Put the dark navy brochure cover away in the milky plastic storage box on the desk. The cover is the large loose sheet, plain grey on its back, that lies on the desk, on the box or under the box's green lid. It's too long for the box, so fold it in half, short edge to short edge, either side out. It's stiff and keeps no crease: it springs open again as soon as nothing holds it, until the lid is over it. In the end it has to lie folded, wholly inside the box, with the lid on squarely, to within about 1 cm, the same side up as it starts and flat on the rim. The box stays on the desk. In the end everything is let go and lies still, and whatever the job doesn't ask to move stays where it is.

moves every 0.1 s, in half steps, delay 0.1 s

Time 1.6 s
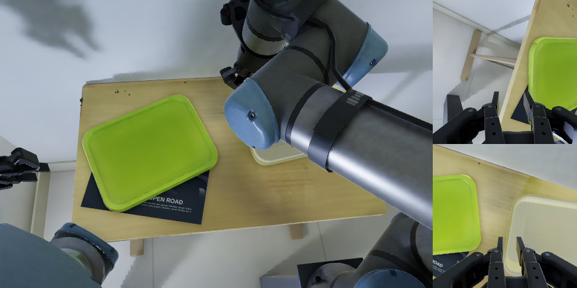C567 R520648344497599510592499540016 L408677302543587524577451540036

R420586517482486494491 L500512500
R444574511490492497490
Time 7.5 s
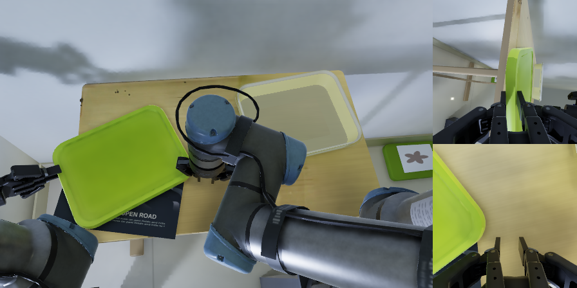C567 R502685303500600500599500487028 L412690308581534547529406517016

L500500500500500500486
L501500498500500500486
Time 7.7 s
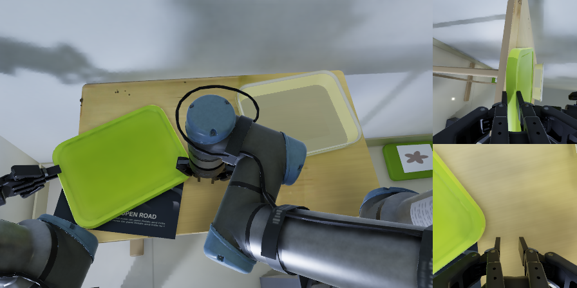C567 R502685303500600500599500487028 L412690308581534547530406517014

L500500500500500500486
hold
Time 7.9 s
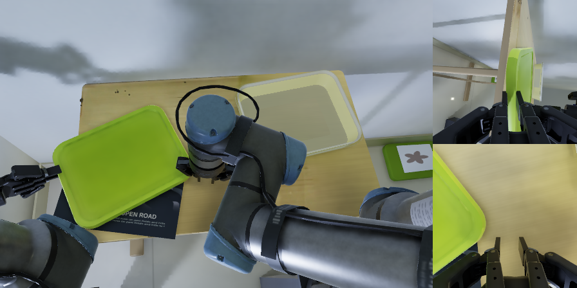C567 R502685303500600500599500487028 L412690308581534547529406517014

hold
hold
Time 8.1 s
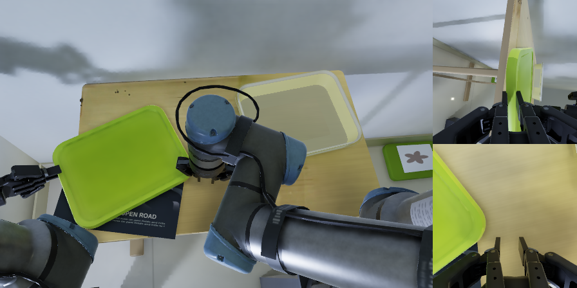C567 R502685303500600500599500487028 L412690308581534547529406517014

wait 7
L502482501502500497490
L503464502505500494490
